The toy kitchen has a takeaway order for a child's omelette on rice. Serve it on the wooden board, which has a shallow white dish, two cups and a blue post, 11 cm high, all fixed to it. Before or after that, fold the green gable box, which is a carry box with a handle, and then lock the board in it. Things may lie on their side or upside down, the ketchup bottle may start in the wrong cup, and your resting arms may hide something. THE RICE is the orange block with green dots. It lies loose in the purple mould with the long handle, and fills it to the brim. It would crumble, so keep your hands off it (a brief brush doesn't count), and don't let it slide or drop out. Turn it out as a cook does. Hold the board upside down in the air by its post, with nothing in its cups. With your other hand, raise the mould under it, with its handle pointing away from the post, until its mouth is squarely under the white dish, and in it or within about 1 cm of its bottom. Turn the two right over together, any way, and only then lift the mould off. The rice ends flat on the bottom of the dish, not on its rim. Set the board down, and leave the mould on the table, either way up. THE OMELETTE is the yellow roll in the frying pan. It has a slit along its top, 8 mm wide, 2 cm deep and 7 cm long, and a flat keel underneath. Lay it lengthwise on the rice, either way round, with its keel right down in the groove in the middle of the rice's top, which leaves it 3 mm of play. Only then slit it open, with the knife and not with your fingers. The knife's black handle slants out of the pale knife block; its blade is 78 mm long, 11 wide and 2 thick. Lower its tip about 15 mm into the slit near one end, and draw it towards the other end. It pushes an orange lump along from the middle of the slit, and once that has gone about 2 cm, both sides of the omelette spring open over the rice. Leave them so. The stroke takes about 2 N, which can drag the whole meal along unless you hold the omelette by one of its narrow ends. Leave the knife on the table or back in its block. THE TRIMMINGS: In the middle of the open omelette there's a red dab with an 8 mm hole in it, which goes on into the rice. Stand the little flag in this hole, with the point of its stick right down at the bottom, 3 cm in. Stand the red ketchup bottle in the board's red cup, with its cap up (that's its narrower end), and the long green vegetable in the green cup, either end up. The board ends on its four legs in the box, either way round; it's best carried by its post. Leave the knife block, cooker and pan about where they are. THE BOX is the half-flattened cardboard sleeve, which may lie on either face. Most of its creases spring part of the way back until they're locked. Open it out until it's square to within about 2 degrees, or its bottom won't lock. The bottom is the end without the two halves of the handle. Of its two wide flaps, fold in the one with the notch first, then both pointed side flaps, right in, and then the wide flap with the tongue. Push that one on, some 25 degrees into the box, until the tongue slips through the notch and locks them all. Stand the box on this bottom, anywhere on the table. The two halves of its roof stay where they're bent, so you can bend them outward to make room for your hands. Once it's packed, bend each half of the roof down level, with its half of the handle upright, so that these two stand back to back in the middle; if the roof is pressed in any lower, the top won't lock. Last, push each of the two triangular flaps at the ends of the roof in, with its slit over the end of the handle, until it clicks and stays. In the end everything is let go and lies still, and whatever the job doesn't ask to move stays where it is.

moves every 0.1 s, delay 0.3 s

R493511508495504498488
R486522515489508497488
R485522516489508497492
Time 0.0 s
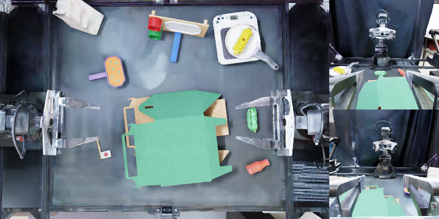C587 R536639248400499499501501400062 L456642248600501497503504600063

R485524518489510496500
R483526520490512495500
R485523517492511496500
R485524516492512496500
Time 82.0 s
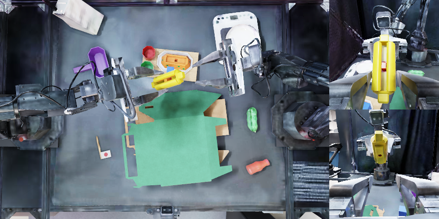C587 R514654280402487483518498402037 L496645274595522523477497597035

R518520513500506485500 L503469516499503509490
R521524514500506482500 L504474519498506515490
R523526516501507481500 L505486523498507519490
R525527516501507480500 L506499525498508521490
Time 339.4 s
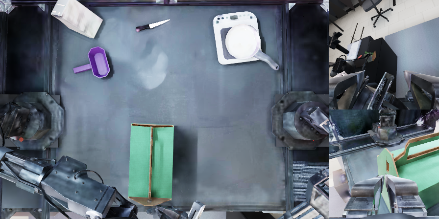C587 R488669189417537541455498411000 L488632174531560426589454499060

L501533535522500510500
L501531537522498510500
L501528539522497511500
L501526542522496511500
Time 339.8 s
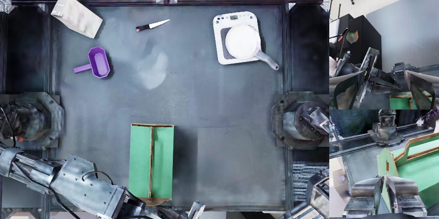C587 R488669189417537541455498411000 L487641184522579443593465487060

L501522544522495510500
L500520544521494510500
L501514530514496507500
L501511527513495506500
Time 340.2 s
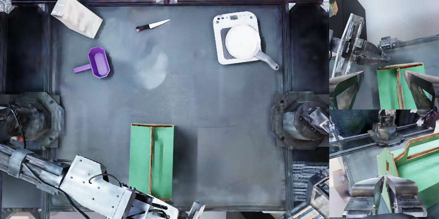C587 R488669189417537541455497411000 L487647196515591462596478484060

L500510528513495506500
L499510527513495506500
L500509520509497505500
L501508517508497504500
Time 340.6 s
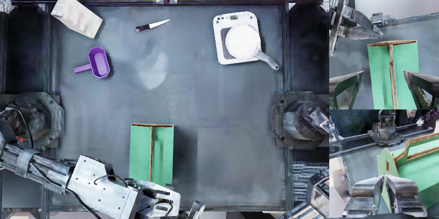C587 R488669189417537541455497411000 L486650207509598481599489488060

L500507517508497504500
L500506516507496504500
L500506515506497504500
L500506513506497503500
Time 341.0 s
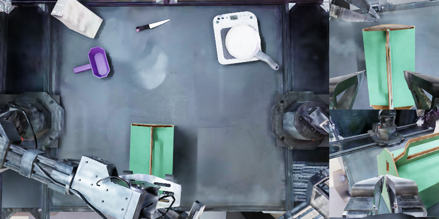C587 R488669189417537541455497411000 L486651212506599490599493491060

L500506514506497503500
L500507512506498503500
L501506511505498503500
L501506509504499503500
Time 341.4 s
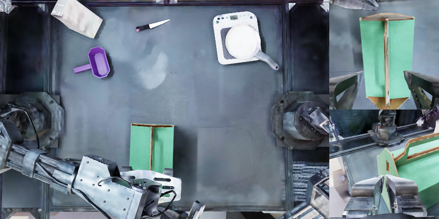C587 R488669189417537541455497411000 L485651217504600496600496495060

L501506506503499502500
L501506505
L501505504
L501506503
